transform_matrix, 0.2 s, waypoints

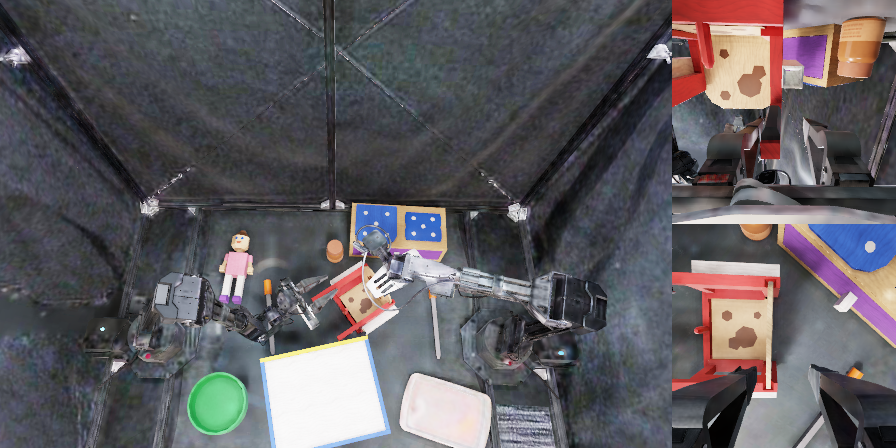R 133 -153 174, 22 9 -97, 60 -80 6, 39. L 138 4 113, 58 -82 3, 82 58 -2, 39. Camera -231 -23 1260, 43 1 -90, 2 -100 0
right matrix: 0.770 0.598 0.220 0.133 0.594 -0.799 0.092 -0.153 0.231 0.060 -0.971 0.174; gripper: 0.039
left matrix: -0.002 0.816 0.578 0.138 -0.038 0.577 -0.816 0.004 -0.999 -0.024 0.030 0.113; gripper: 0.039

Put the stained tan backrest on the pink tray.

right matrix: 0.783 0.574 0.238 0.135 0.572 -0.816 0.086 -0.135 0.244 0.069 -0.967 0.172; gripper: 0.040
left matrix: 0.079 0.835 0.545 0.127 0.126 0.534 -0.836 0.019 -0.989 0.134 -0.063 0.183; gripper: 0.045
